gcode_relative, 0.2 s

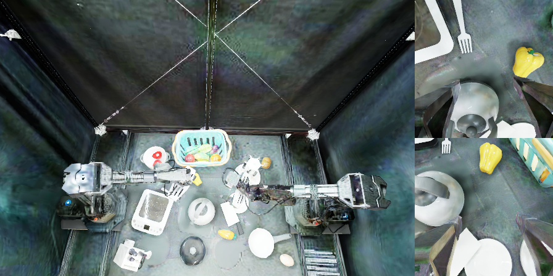R 81 -86 126, 25 63 -73, 91 -41 -4, 68. L 80 99 100, 4 7 -100, 86 -50 0, 68. Camera -170 9 1127, 45 -1 -89, 2 -100 2

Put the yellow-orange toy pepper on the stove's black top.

T2 G91 G1 X2.9 Y-2.2 Z-1.3 A1.1 B-1.4 C-2.2 S67.8
